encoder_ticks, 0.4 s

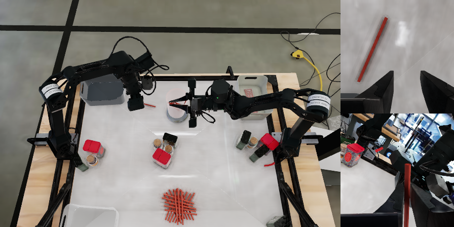R joints -21 97 46 43 -19 -35, 129 9 209, 5 99 -13, 85 3 53, 5. L joints 37 111 86 -66 11 27, 195 154 100, -15 -13 -98, -97 -17 18, 26. Camera -305 13 1049, 42 0 -91, 0 -100 -1
1804,3155,2569,2539,1836,1646,5,2475,3309,3030,1303,2169,2355,26

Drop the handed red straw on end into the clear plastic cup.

1727,3177,2583,2519,1750,1776,0,2479,3391,3040,1348,2080,2555,26
